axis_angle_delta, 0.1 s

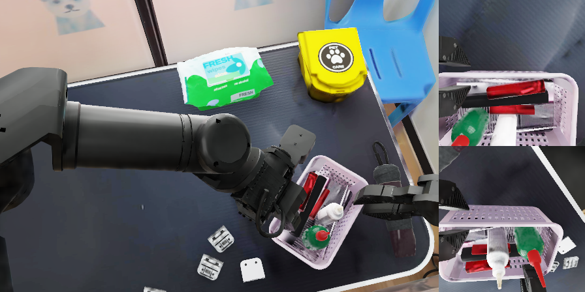R 257 -267 74, 19 52 -83, 56 64 53, 29. L 252 -85 74, -11 -13 -98, -65 -74 18, 29. Camera 161 45 815, 33 -4 -94, -13 -99 0

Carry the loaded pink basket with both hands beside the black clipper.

right position: -0.1 -0.5 1.9; rotation: 0.28 -0.96 0.06 0.3; gripper: 3.0
left position: 0.0 0.1 1.9; rotation: 0.32 0.68 -0.66 0.1; gripper: 3.0
